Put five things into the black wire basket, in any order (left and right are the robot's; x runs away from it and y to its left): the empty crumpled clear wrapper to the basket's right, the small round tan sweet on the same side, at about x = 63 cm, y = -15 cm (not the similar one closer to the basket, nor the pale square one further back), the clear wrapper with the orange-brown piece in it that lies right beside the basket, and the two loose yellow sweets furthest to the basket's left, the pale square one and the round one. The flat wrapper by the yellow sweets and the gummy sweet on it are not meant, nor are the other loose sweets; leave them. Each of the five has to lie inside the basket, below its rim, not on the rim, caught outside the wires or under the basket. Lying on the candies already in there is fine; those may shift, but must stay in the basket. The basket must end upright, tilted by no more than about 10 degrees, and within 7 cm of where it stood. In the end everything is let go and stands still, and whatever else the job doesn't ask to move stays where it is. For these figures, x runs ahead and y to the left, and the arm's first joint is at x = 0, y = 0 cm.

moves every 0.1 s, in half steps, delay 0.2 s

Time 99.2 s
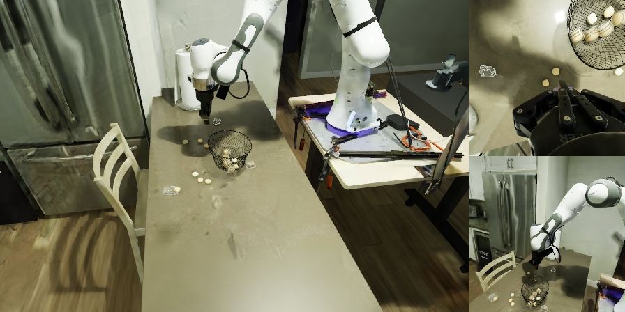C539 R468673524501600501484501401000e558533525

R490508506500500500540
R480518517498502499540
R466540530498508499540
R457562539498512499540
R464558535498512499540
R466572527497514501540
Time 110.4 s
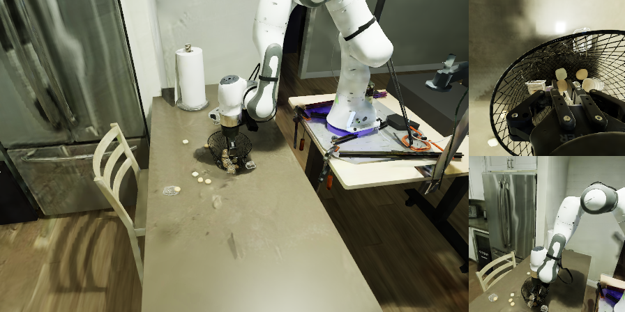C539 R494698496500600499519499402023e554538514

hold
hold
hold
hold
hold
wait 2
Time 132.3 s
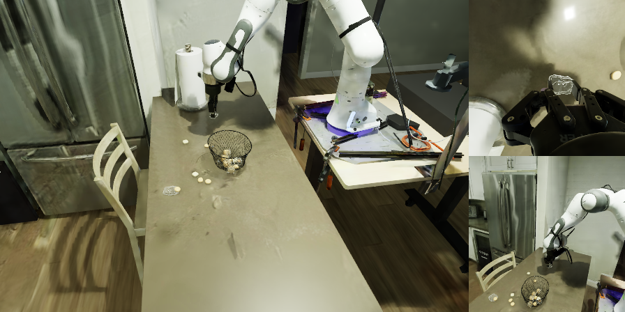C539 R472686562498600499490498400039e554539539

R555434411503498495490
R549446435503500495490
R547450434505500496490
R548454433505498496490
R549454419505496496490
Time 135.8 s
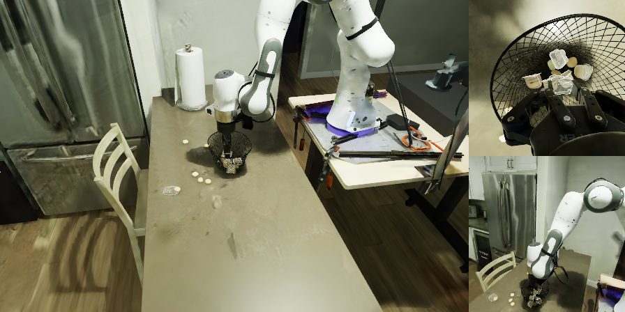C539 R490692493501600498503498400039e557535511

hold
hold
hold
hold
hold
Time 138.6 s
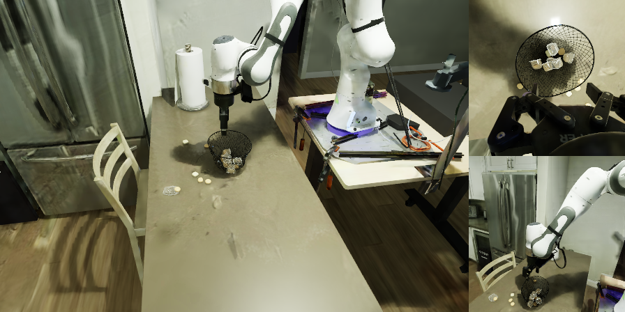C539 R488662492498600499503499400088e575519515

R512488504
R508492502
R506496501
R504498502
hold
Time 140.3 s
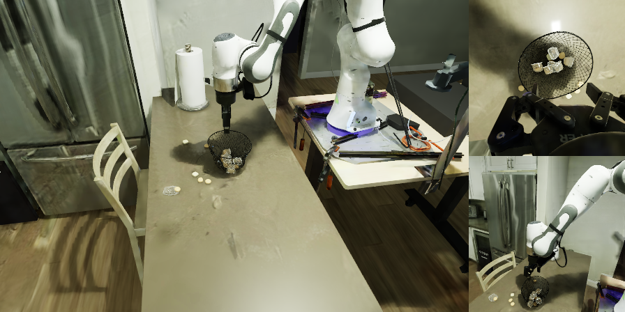C539 R490660493500600500504500400088e577518515

done
